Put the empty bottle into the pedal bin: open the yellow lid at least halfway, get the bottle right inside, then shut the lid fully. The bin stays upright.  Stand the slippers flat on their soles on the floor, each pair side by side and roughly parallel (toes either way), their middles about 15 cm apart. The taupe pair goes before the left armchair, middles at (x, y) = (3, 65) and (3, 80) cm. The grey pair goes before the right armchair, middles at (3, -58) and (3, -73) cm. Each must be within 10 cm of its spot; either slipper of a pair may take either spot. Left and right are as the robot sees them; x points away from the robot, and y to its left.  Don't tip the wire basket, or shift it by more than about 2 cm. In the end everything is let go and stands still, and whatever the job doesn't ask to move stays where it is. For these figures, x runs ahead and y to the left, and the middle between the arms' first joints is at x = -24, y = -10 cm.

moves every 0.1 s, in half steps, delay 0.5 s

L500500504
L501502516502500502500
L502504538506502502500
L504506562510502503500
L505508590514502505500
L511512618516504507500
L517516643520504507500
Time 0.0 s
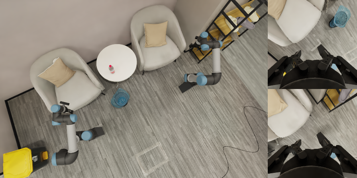C576 R693902486500600497597499476085 L314898287498600503598503478085

L524518665525504509500
L533520686529504508500
L542522702533504508500
L555526717537504508500
L568530726538506506500
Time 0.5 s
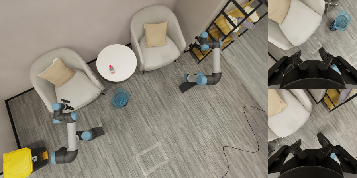C576 R693902486500600497597499476085 L315898297496600509597506477085

L582532734542506505500
L598536735544506503500
L612540734546504501500
L626542729548504499500
L600534672536504500500
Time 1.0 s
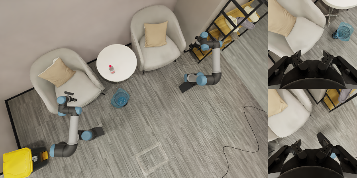C576 R693902486500600497597499476085 L320901325492597525596514477085

L610536664538504498500
L622540659538504496500
L640546664542504494500
L658550665545504489500
L670554656547504487500
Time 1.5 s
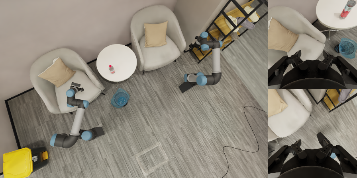C576 R693902486500600497597499476085 L334905361491588547595521478085

L677556642549504485500
L680560624547502481500
L678560604547502479500
L675562586543504479500
L668562568541504478500
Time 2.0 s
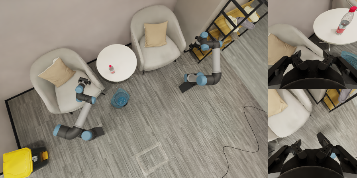C576 R693902486500600497597499476085 L353910386495576565595523481085

L661562550539504478500
L650562535537504476500
L640560522533504476500
L627558510531504476500
L612554503527504478500
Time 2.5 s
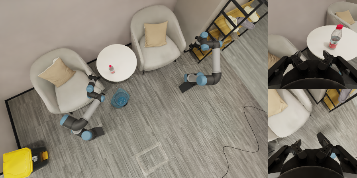C576 R693902486500600497597499476085 L380917405502557582597518485085

L598550496523502481500
L584546493519502483500
L570542490515502485500
L553536489511502489500
L538528492510502491500
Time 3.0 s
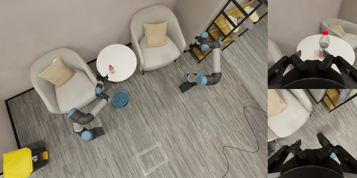C576 R693902486500600497597499476085 L402925411510539592599509485085

L524522493506502496500
L514516495
L508512498
L504510498
L502510498
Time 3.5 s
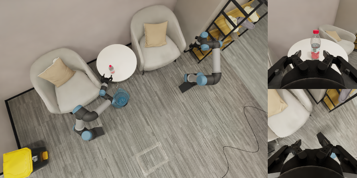C576 R693902486500600497597499476085 L415930410514528595599501485085

L500510498
L500508498
L500504500
hold
hold
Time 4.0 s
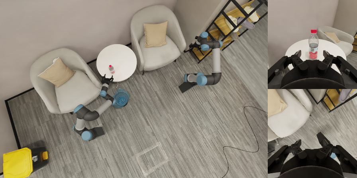C576 R693902486500600497597499476085 L417931410515525596599500484085

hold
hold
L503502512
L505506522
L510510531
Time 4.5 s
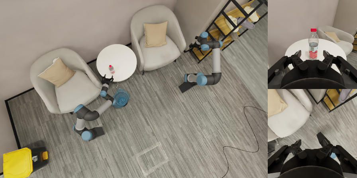C576 R693902486500600497597499476085 L417933410515526595599500484085

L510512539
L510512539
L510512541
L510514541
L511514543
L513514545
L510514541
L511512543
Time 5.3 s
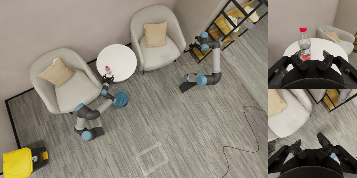C576 R693902486500600497597499476085 L418934414515526595599500484085

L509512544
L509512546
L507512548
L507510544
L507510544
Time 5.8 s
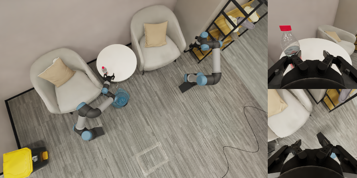C576 R693902486500600497597499476085 L420937420515526595599500484085

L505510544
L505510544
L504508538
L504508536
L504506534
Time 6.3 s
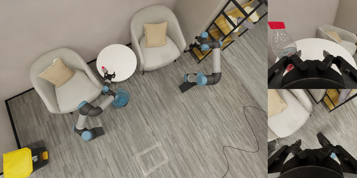C576 R693902486500600497597499476085 L422939426515526595599500484085

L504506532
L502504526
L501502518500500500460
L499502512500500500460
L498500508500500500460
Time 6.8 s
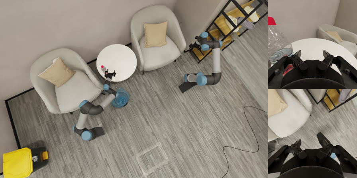C576 R693902486500600497597499476085 L423941432515526595599500484085

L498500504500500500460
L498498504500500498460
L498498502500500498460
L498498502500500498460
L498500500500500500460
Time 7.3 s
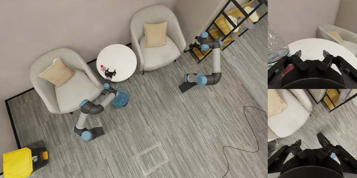C576 R693902486500600497597499476085 L423941436515526595599501484077

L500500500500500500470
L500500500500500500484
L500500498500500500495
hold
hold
